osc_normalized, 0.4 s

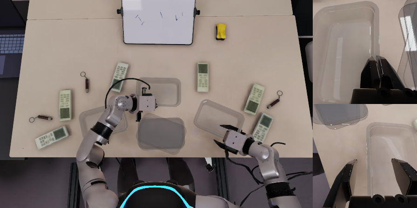R 203 -222 65, 41 59 -69, 89 -42 17, 49. L 320 3 23, 9 -71 -70, -99 4 -16, 3. Camera 153 -13 846, 21 1 -98, -2 -100 -2

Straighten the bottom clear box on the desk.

[0.000, 0.000, 0.000, 0.000, 0.000, 0.000, -0.15, 0.001, 0.009, 0.129, 0.010, 0.007, 0.013, 1.00]
